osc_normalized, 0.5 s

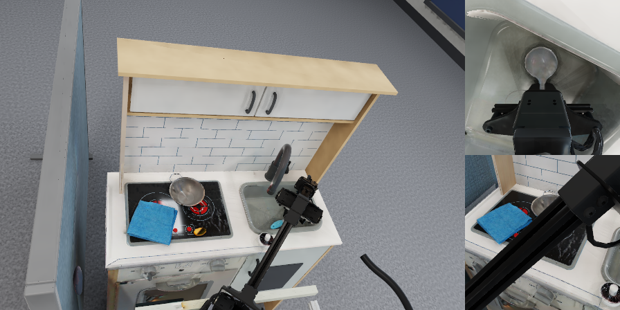R 336 -279 17, 0 0 -100, -87 -49 0, 9. Camera -218 235 912, 64 -29 -71, -16 -96 25

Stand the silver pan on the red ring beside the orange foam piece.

[0.003, -0.004, 0.002, 0.010, 0.015, 0.003, 0.15]
